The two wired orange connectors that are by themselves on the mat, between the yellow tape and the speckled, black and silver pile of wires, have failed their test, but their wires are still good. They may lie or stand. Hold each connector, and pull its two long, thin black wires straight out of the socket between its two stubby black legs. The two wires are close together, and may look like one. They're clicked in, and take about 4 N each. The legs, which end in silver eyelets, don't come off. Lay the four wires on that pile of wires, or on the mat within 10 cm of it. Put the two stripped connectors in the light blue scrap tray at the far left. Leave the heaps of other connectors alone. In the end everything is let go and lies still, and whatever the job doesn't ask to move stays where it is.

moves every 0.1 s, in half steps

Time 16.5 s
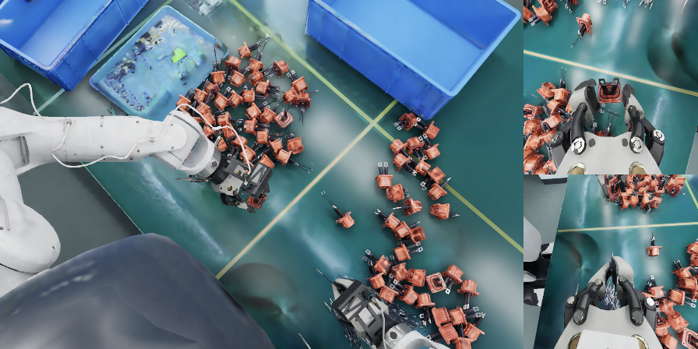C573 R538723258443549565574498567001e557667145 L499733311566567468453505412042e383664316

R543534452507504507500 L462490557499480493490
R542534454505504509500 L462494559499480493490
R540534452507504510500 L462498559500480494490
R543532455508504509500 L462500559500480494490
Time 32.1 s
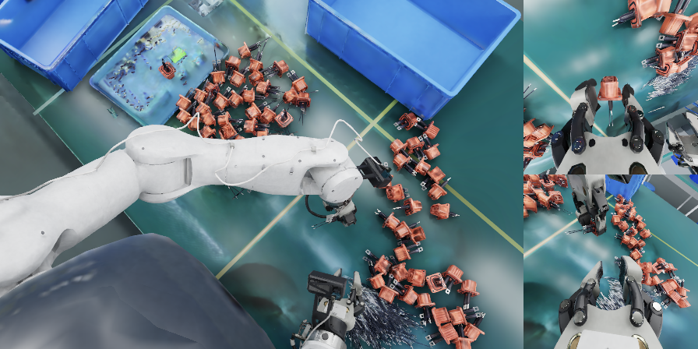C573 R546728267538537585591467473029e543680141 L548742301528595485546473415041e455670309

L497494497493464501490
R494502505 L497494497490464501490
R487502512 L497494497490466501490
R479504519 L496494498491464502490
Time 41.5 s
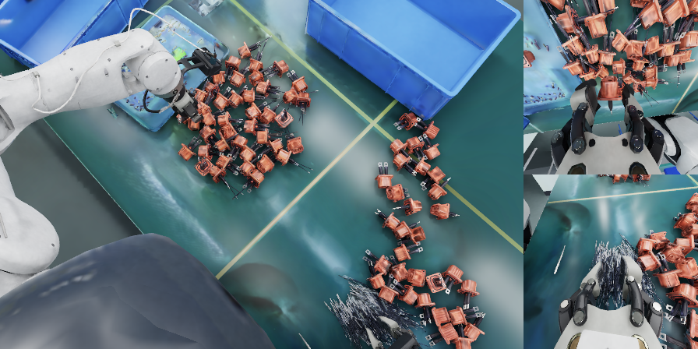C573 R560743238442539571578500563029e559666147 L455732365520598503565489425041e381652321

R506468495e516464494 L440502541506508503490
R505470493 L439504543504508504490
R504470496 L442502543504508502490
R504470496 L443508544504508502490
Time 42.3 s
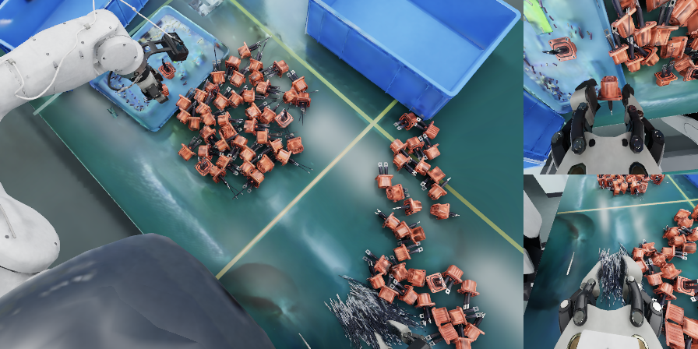C573 R562730237442540571577500563029e561657142 L433738381517598507555496417041e377647320

R504478499 L456554527503506503490
R501488499e510480502 L462558521
R501496499e510482505 L464558523501504501490
L475544517
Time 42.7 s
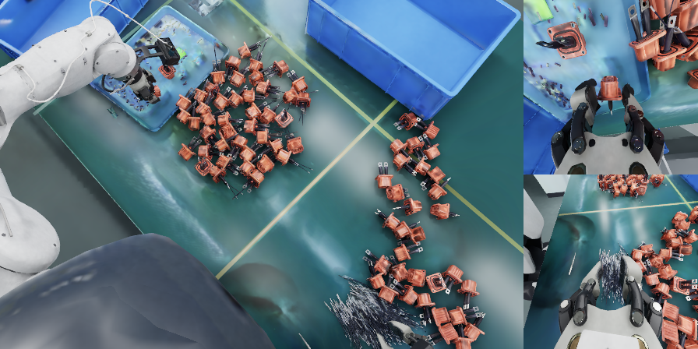C573 R562728237442540571577499564029e562654142 L426748386516598507552498415041e379652320

L483532511501502501490
L490520509
L493516504
L497508503
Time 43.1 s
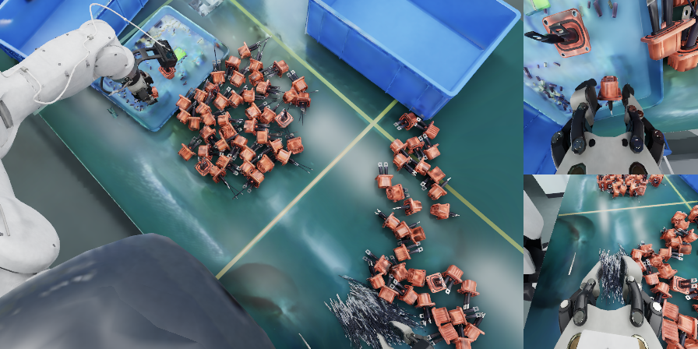C573 R562728237442540571578500563029e562653142 L423753387515598508551499414041e381654320

hold
L500502500500502500526
L500502500500502500526
L501502499500500500523
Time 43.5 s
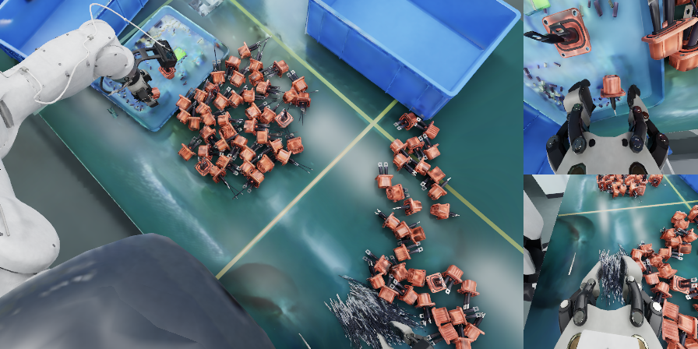C573 R562728237442540571578500563029e562653142 L423753388515598508551499414062e381655320

L501502499500500500506
hold
hold
hold
L500484500
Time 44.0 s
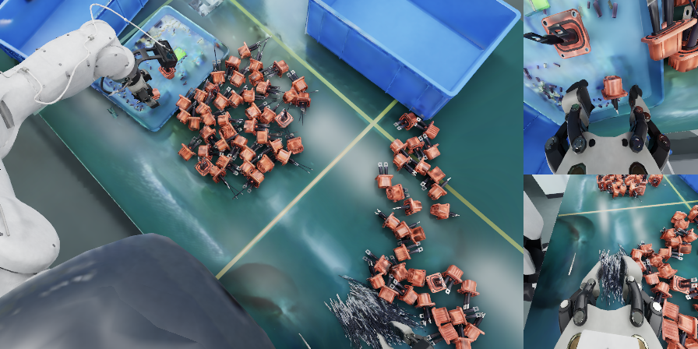C573 R562728237442540571578500563029e562653142 L424753387516598508551499414065e381654320

L500468500
L498450504
L498446504
Re507492507 L500462503
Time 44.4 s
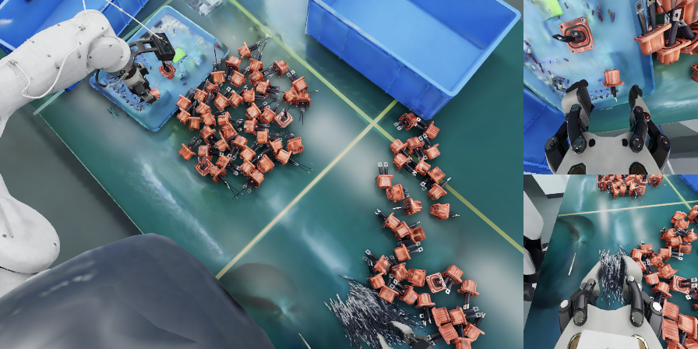C573 R562728237442540572578500563029e562653142 L424744387516598508551499414065e378649320

Re508490509 L500468503
L500468500
L498466504
L499474501
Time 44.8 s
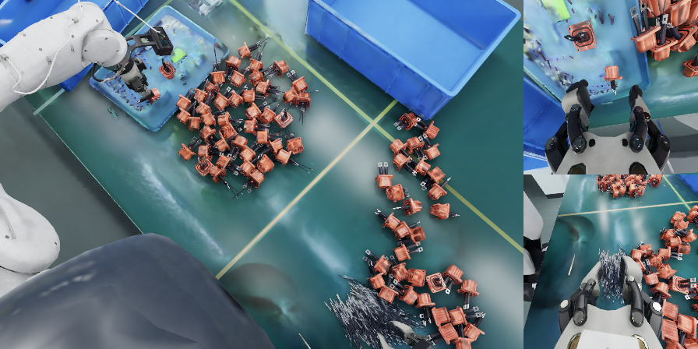C573 R562728237442540572578500563029e563652143 L424739387516599507551499414065e376646320

L500484503
L500486503
L501484501
L500480503
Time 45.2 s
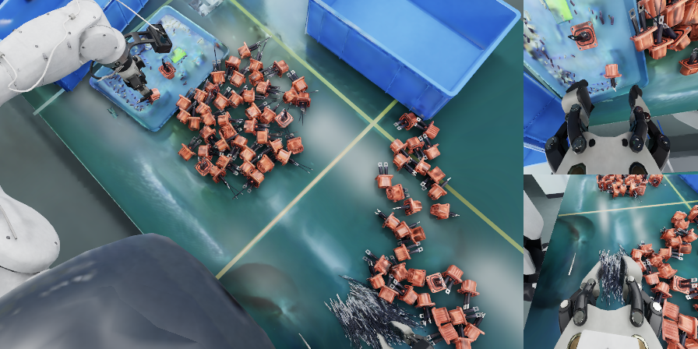C573 R562728237442540571578500563029e563652143 L424736387515599507551499414065e376644320

L500482503
L500482503
Re507492507 L501486501
Re507492507 L500490503
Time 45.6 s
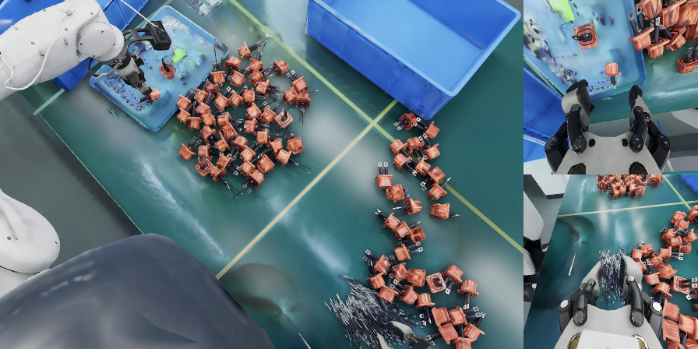C573 R562728237442540572578500563029e563651143 L424734387515599508551499414065e375643320

L499494501
L500496500
hold
hold
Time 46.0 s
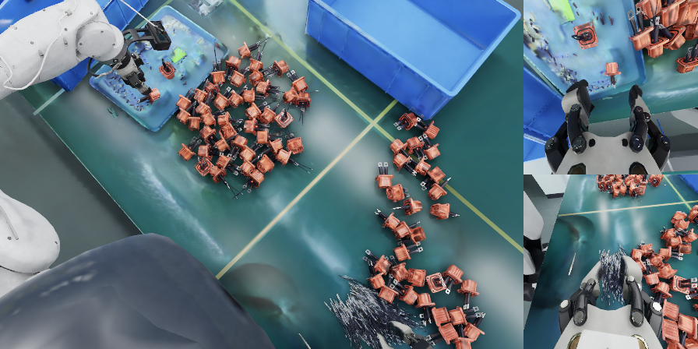C573 R562728237442540571578500563029e564651143 L423733387515599508551499414065e375642320

L500498503
hold
hold
hold
